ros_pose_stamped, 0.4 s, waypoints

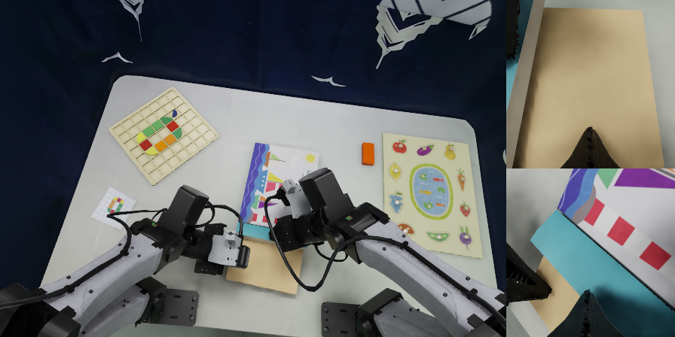R 158 -18 68, 1 61 -79, 38 -73 -56, 0. L 109 49 41, -6 -76 -65, -99 11 -3, 0. Camera -13 22 793, 41 2 -91, 8 -100 1
right_pose: {position: {x: 0.1582, y: -0.0180, z: 0.0677}, orientation: {x: -0.929, y: -0.182, z: -0.066, w: 0.315}}
right_gripper: {position: 0.0000}
left_pose: {position: {x: 0.1087, y: 0.0487, z: 0.0409}, orientation: {x: 0.602, y: -0.680, z: 0.291, w: 0.301}}
left_gripper: {position: 0.0000}

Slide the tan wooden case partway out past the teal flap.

right_pose: {position: {x: 0.1579, y: -0.0175, z: 0.0628}, orientation: {x: -0.931, y: -0.182, z: -0.059, w: 0.312}}
left_pose: {position: {x: 0.1009, y: 0.0498, z: 0.0395}, orientation: {x: 0.594, y: -0.683, z: 0.286, w: 0.313}}
